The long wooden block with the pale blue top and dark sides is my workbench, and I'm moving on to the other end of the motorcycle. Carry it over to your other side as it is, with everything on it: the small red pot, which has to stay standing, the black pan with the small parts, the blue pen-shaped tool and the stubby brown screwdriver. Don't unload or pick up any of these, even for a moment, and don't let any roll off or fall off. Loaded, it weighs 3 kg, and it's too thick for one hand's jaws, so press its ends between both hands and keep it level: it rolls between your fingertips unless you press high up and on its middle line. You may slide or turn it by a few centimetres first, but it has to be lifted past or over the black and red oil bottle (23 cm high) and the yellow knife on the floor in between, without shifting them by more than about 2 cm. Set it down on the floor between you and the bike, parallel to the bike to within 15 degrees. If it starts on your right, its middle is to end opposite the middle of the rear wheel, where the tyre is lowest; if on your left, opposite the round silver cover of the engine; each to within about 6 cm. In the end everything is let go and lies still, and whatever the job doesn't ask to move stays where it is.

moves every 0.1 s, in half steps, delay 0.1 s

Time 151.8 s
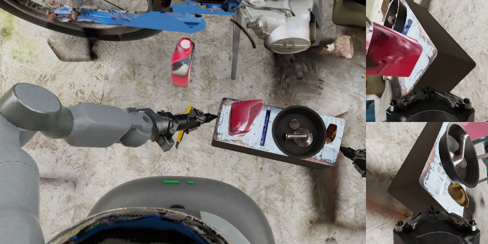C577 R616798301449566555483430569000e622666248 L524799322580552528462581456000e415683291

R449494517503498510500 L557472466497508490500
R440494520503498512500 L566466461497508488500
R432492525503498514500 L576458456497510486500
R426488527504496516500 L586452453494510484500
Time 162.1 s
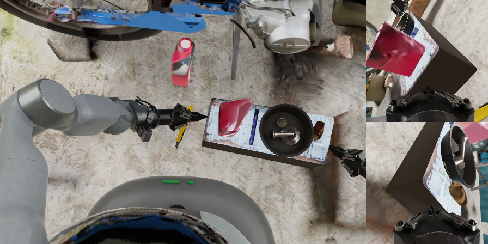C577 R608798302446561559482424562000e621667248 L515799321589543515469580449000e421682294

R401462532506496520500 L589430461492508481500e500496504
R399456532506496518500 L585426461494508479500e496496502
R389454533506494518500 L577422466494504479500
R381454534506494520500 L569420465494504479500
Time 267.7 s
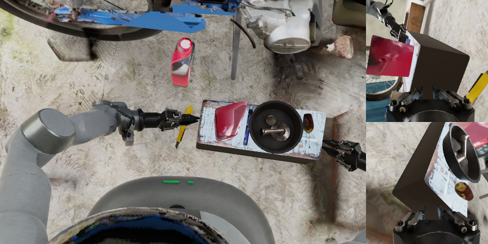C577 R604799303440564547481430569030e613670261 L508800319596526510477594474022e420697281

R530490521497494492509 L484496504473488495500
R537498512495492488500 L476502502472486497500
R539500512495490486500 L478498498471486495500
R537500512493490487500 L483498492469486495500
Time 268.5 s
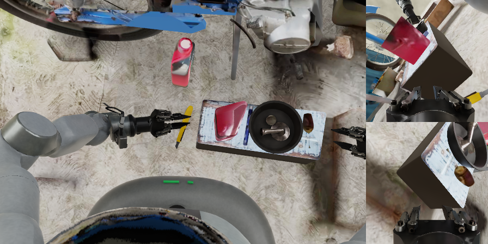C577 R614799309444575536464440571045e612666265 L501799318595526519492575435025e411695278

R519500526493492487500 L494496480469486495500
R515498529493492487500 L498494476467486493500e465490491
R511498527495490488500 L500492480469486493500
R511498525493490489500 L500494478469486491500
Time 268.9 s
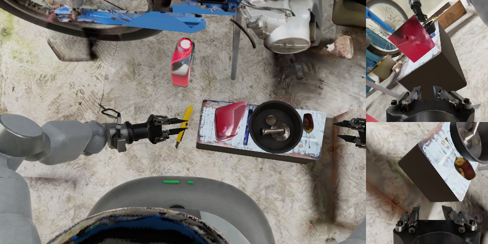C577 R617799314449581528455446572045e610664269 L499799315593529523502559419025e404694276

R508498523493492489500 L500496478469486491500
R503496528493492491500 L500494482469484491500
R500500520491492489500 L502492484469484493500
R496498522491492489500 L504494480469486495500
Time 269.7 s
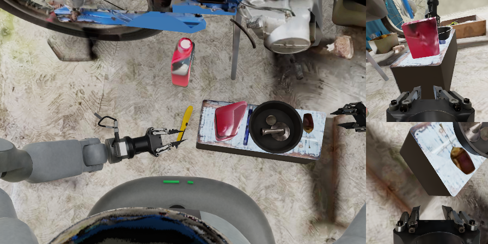C577 R616799323461591514438463569045e604659277 L498799306589534528524516404025e392695265

R487498513493492491500 L509496485471484495500
R489500509493492489500 L508498481469486495500
R489498507493490489500 L510496481469486495500
R484498506493490489500e491478513 L511498487469486495500e487504475
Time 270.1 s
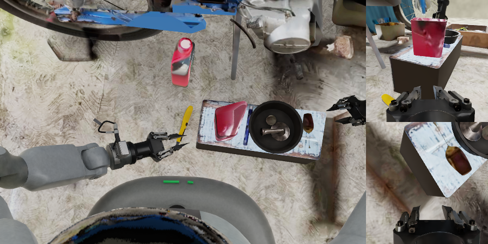C577 R613799325467594507432471567045e601656281 L499799303587538530535494407025e389695262

R486500503493492487500e493478511 L513496485469486495500e487506475
R481498508495494490500 L511496491471486495500
R486498503497496494500 L510496495483492496500
R492498501497496494500 L508498495490494497500
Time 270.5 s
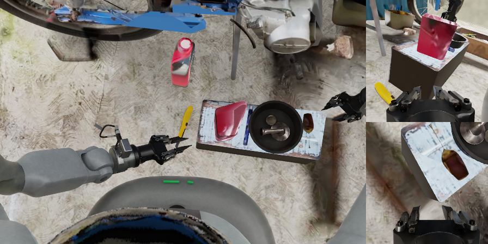C577 R610799326474597500426480564045e598652284 L501799301586541531543474414025e387695258

R496500496495496492500 L508500495488494499500
R494500501495496494500 L510498495488496499500
R492498501497494494500 L508498497
R496498498497494492500 L506498499
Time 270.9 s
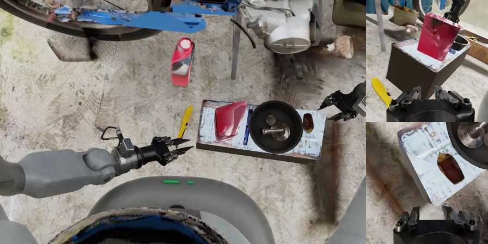C577 R608800326478597497423484562045e596651286 L502799300585543530546468417025e387695258

R496498498497496494500 L506498499
R498500498498498496500 L506498501
R504500500 L504500502e501506492
R506498499 Le501506492
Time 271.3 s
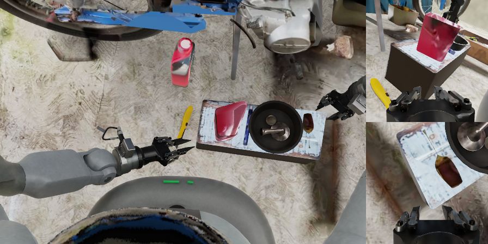C577 R606800326481598495421488560045e594649287 L503799300585543530546467417025e387695258

R508498499e510498495
R508498499
R506498501
R508500499
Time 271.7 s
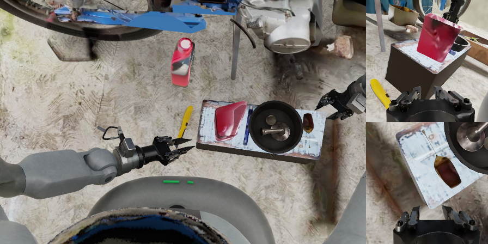C577 R605800326481598495421488560045e595649287 L503799300585543530546467418025e387696257

R510500499
R510500499
R510500499
R510500497
R510500497
R508500497
R506500497
R506500497
R504500500
R504500500
R504500498
R504500498
R504500500
hold
R504500498
R504500498
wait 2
Re524500483
Re547504463
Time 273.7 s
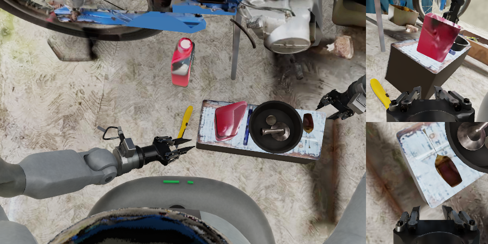C577 R607800326482598494421489560045e596650286 L503799300585543530546467418025e387696257

R496498504e558512452
R493498507e555518448
R491496509502504504500e549524447
R493496507e545528447
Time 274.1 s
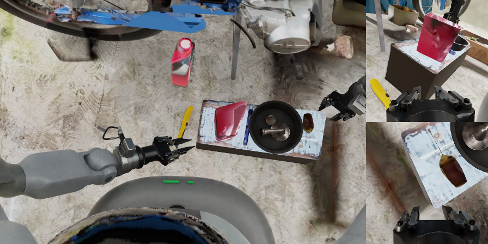C577 R608800325483598493420490559045e605652278 L503799300585543530546467418025e387696257

R491496511502504504500e539534446
R491496509e528530457
R493494513504504504500
R499494508
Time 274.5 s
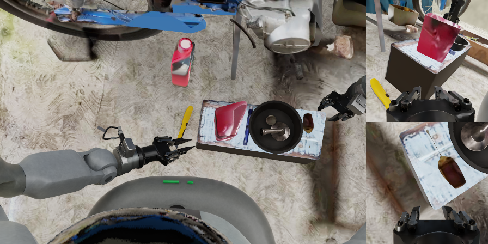C577 R607800325482598494421489560045e612658269 L503799300585543530546467418025e387696257

hold
hold
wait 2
R489500495 L514498501
R477498492500500498500 L526496501
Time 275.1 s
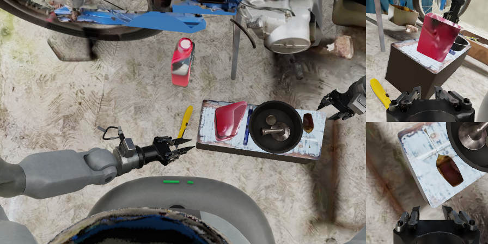C577 R607800325482598495421488561045e613658268 L504799300585543530546467418025e388696257

R481496494 L520494502
R485496495 L511494507
R493500495 L509498509
R487500491e497488508 L514494515
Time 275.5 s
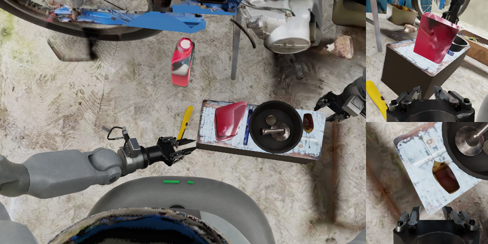C577 R604799324483598495421489561045e614657267 L507799300585543530546467417025e389697258

R483500488e497488510 L512494517
R487502487496498502500 L512492515
R482504486494498505500 L513488513504498496500
R478506484496496504500 L516484515
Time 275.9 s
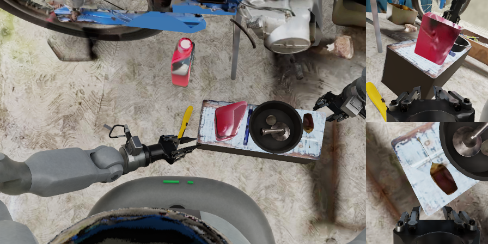C577 R603799324483598496422489561045e614655268 L508799301585544530546467417025e390697258

R480506484 L516484515
R477504486 L519482512
R471504489496498504500 L523478510502500496500
R471504489497498506500 L525478510
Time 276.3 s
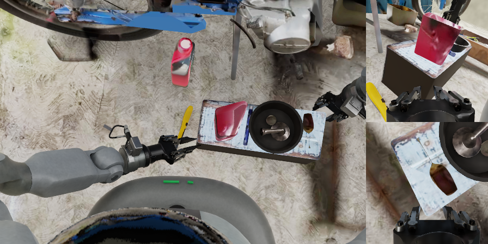C577 R602799324483598496422489561046e613655268 L508799301585544530546468417025e390697258

R473504489497496506500e491496513 L523478510501500494500
R473504489496496504500e491496513 L523478510501500494500
R473504489496496504500 L523478510503500494500
R473502489496498504500 L523478510503500494500
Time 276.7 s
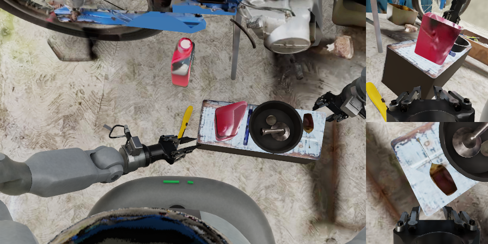C577 R602799324483598496422489561046e613654269 L508799301585544530546467417025e390697258

R473502489496498504500 L523478510
R473504489497498506500 L523478510
R473504489497496506500 L523478510
R473502489497496506500 L523478510
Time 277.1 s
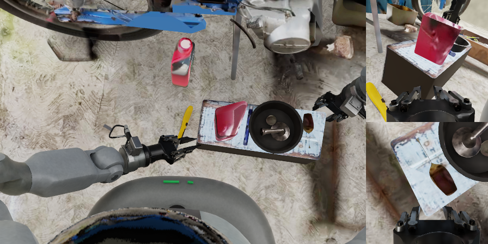C577 R602799324483598496422489561046e613654269 L508799301585543530546467417025e390697258

R473504489496498504500 L523478510
R473504489496498504500 L523478510
R473504489496496504500 L523478510
R473502489496496504500 L523478510
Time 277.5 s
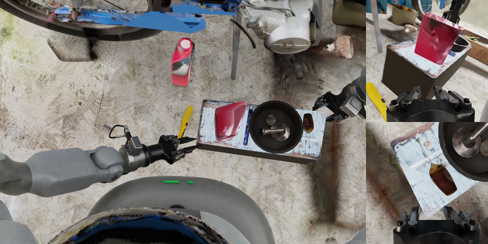C577 R602799324483598496422489561046e613654269 L508799301585543530546467417025e390697258

R473502489497496506500 L523478510
R473504489497496506500 L523478510
R473504489497498506500 L523478510
R473504489496498504500 L523478510
R473504489496498504500 L523478510
R445500493497496510491 L543464504503502492493
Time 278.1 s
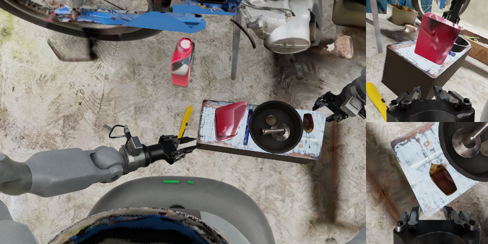C577 R602799324483598496422489561046e613654269 L508799301585543530546467417025e390697258

R417496496498494516491 L562452498503504488493
R407494497498494518491 L572440499504504483494
R399492498498494518490 L581430502504504481504
R400486500498494520490 L583424504504504481500
